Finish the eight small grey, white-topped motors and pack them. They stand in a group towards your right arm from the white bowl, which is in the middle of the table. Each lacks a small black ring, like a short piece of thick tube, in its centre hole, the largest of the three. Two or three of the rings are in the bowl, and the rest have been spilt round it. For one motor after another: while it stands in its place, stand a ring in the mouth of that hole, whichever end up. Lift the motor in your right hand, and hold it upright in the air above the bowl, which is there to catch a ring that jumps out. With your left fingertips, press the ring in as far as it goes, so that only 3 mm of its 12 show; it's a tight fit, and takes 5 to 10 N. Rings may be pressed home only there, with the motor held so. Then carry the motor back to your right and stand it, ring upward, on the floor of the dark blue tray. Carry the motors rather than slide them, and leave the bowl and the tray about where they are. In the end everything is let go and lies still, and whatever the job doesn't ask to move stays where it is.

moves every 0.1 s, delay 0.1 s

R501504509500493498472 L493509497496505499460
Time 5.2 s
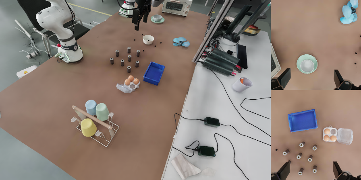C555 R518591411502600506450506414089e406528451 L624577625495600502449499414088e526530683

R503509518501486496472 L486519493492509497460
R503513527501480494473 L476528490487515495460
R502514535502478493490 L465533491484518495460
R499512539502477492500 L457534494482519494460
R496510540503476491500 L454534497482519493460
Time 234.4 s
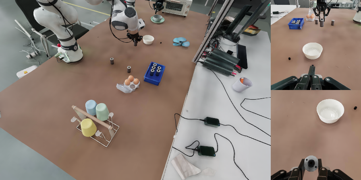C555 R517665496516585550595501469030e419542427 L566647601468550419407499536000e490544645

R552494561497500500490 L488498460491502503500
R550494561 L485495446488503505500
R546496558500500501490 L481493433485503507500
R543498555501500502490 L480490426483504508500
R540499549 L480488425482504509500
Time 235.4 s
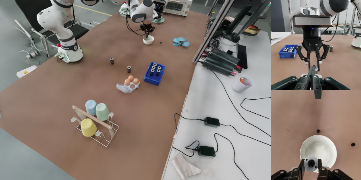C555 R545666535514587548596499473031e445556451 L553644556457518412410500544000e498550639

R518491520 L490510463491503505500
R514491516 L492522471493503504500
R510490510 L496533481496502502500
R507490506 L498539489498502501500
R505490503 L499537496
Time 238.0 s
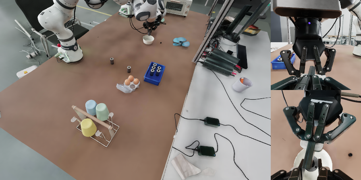C555 R551665543514586548596500472031e449561455 L549652541453504412412500547000e504563630

R498498498
R498498498
R498498498
R498498498
R498498498
R498498497
R498498497
R498499497
R498499497 L500502500
R498498497 L500505500
R498498497 L500507500
R498499497 L500509501
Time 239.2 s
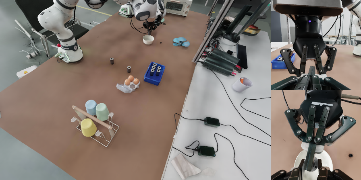C555 R551665543514586549596500472031e449560455 L549653541453504412412500547000e504563629

R498499497 L501510501
R499499497 L501510500
R499499497 L501510500
R499499497 L500510500
R499498497 L500512500
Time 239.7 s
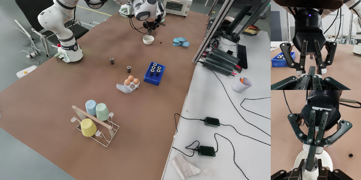C555 R550665543514586549596500472031e449560455 L549656541453504412412500547000e505566628

R499498497 L501516501
R500498498 L501520501
R500497498 L501524502e499518491
R500497499 L501526503e498520490
R500497499 L501529503
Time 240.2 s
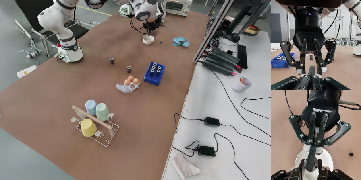C555 R550665542513587548596501473031e449561455 L549658541453500412412500547000e506568627

R500497499 L501532504504500498500
R501496500 L501535505504500498500
R502494501 L502533505505499498500
R503492501 L503535506505499497500
R504491502 L503537507506499497500
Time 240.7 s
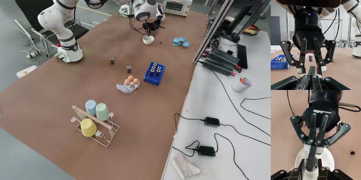C555 R549667542512587548596501473031e449561455 L548659540452497412412500548000e506572625

R504491502 L504539507507499497500e496521491
R504490503 L504542508507499497500e495523490
R504490503 L504544508508499496500
R504490503 L503547509509499496500
R504489504 L504546509509499496500
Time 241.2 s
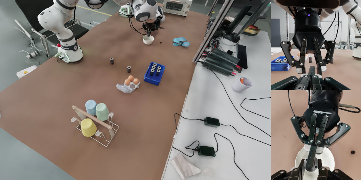C555 R549667541512587547596501473031e449561455 L548660540452495412412501548000e506574624

R505488504 L504545509510498496500
R505488504 L504545509510498496500
R505488504 L504545509511498496500
R504488504 L504545509511499496500
R504488504 L504545509511499496500
R504488504 L503546509511499496500
R504488504 L503546509511499496500
R504489504 L503546509511499496500
R504489504 L503546509511499496500
R504489504 L503546509511499496500
R504489504 L503546509511499496500
R504489504 L503546509511499496500
R503489504 L503546509511499496500
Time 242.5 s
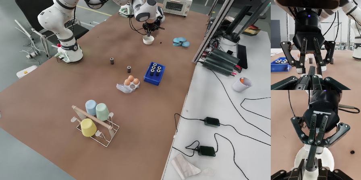C555 R549667541513587547596501473031e449561455 L548660540452493412412501548000e506575624

R503490504 L502547509511499496500
R502491503 L502548508512499495500
R502492503 L501549508512499495500
R502492503 L501550508512499495500
R502492503 L501540508512499495500
R502493503 L501530508512499495500
R502493503 L501521508512499495500
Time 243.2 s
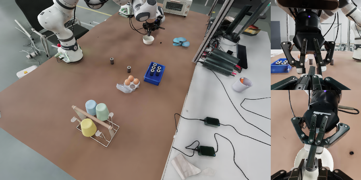C555 R550666541513587548596500472031e449560455 L549659540452492413412501548000e506575624

R500495502 L499513508513498496500
R498498503 L497507508513498496500
R496502503 L495502509513498497500
R495506502 L495494510513498498500
R494510501 L495486511513498499500
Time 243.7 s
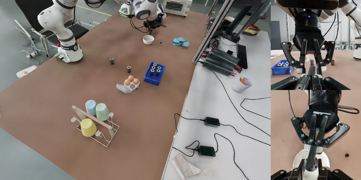C555 R552661542516586548596498472031e448559454 L550654541452495412412504548000e504572625

R494514488499500503490 L498483521515497498500
R495517474499501503490 L501480531515497498500
R496519452499501504490 L507481551517495497500
R495520435499501504490 L512484567518494497500
R493520419499500504490 L515488579519492497500e488445541
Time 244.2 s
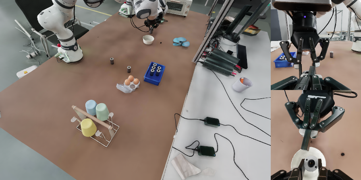C555 R554659538518586549595497470031e447558452 L553650549453511413412504548000e499563630

R490519411499499504490 L516490584518492497500e490446543
R488518408499499504490 L513491581517492497500
R486517409499499504490 L510492576515493497500
R486517411500499504490 L506494568513494497500
R486516414500499504490 L504497561512495497500
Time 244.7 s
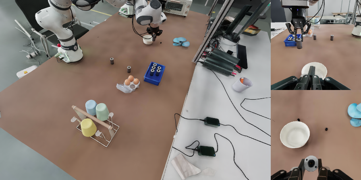C555 R558659505520586547594497467031e442556438 L563647577461534414409502541000e495551638

R487516415500499504490 L502499553511496498500
R488515416501499504490 L502500547510496498500e492479523
R490514417501500504490 L501500540508497499500e493481521
R492513417502500504490 L500500535507497499500
R495513418502499503490 L497500527505498500500
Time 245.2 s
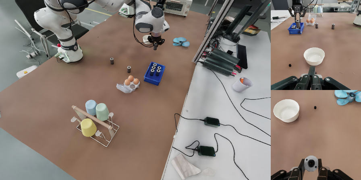C555 R558658471520587545593497465031e436556426 L567647594467546418407501538000e491548642

R497514418503499503490 L496500522505498500500
R499517422504499503490 L494501516504499500500
R501520425504499503490 L493501511
R502524432505499503490 L492502509
R503526438505499502490 L493502508
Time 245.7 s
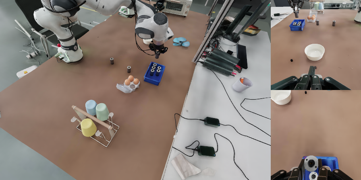C555 R558654439521588542593497462031e431557418 L568646599469549419407502536000e490547643

R503528444505499502490 L493502509
R502530449505498502490 L494502509
R501536457505498502490 L493502509
R500542464504498502490 L493502509
R499549478504498503490 L493502509
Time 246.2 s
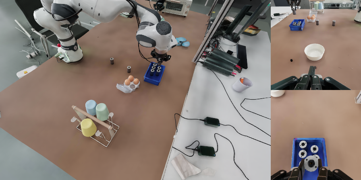C555 R560654418522587543592497460031e432563413 L568646599469549419407502536000e490547643

R497553489503497503490 L494502509
R496552496503496503490 L494501508
R495549498501496503490 L494500506
R495542498500497503490e513520500 L495499505
R496538497500497503490 L495499504
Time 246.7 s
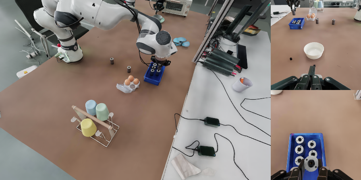C555 R560660415522586546592498460031e433569411 L568647600469551419407501536000e490547643

R496534496500497502490 L495499504
R496533497500497502490 L496499504
R495533497500497502490 L496499504
R495533497500497502490 L496499504
R495533497501497502490 L496499504
R495533497501497502490 L496499504
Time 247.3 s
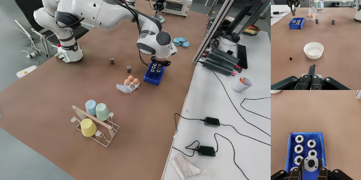C555 R561661415522586546592498460031e434569411 L567647600469551420407501536000e489546643

R495533497501497502490 L496498503
R495533498501497502490 L496497501
R494534498501497503490 L498497500
R496530499501498502490 L499497499
R498524500 L500498499
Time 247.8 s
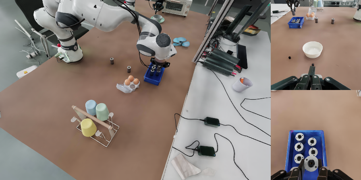C555 R560664414521587545592499461031e434570411 L566647601469551420407500536000e489545645

R498520500 L501498499
R498519499
R498519499
R498519500
R498520500
R497520500
R497520500
R497520500
R497520500
R497520500
R498518500
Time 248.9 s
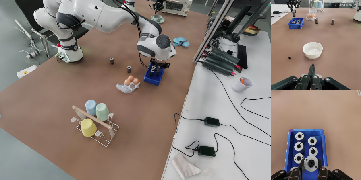C555 R560665414520587546592499462031e435571411 L566647601469550419407500536000e490544645

R500512500
R502505500
R502500499
R502499499
hold
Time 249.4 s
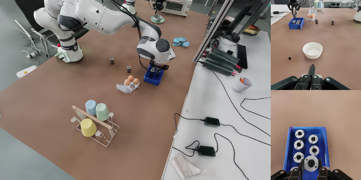C555 R559669414519587546593500462031e436573411 L566647601469550419407500536000e490544645

hold
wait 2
R500506500
R500512500
R502520501
R504527502
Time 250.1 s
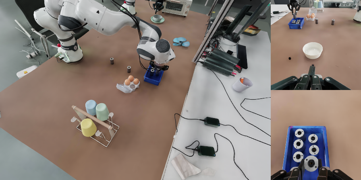C555 R559671414519587546593500463031e436574411 L566647601469550419407500536000e490544645

R504529502
R504528502
R503522500
R502517499
R501513498
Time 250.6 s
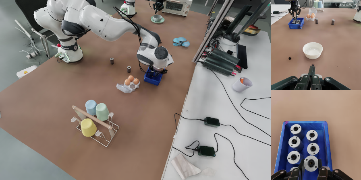C555 R560681415519586547593500462031e439579410 L566647601469550419407500536000e490544645

R501510497
R501510498
R501510498
R501509498
R500507497
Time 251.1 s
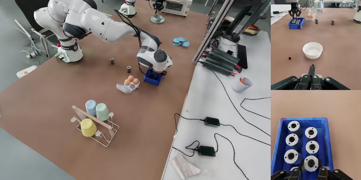C555 R560685415519586547593500462031e439581410 L566647601469550419407500536000e490544645

R499504496
R499502496
R499501497
R499501497
R499501497
R499501497
R499501497
R499501498
R499501498
R499501498499500500514
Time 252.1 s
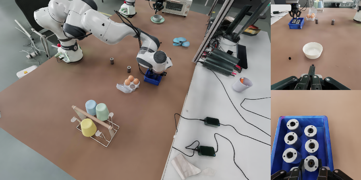C555 R560686415519586547593500462031e440582410 L567647601469551419407500536000e490544645

R499501498499500500508
R499501498499500500508
R498501498
R498501499
R498502499
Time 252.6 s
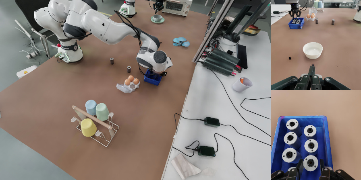C555 R560686414519586547592500462039e440582410 L567647601469551419407500536000e490544645

R498502499
R498502499
R498502499
R498502499
R498502499
R498501499
R496492499
R493481500
R494465501
